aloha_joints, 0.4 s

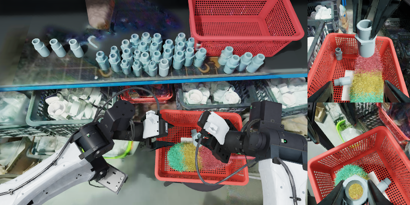R joints 15 84 85 -79 -41 -70, 237 -50 244, -3 68 -74, 100 1 -3, 24. L joints -23 42 35 -19 36 15, 205 38 228, 45 -82 -36, -88 -48 1, 55. Camera 46 10 800, 37 20 -91, 47 -88 0
[-0.393, 0.732, 0.611, -0.334, 0.630, 0.264, 0.56, 0.262, 1.463, 1.483, -1.386, -0.721, -1.221, 0.24]

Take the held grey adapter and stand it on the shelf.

[-0.397, 0.742, 0.616, -0.308, 0.629, 0.260, 0.57, 0.357, 1.471, 1.436, -1.265, -0.790, -1.184, 0.00]
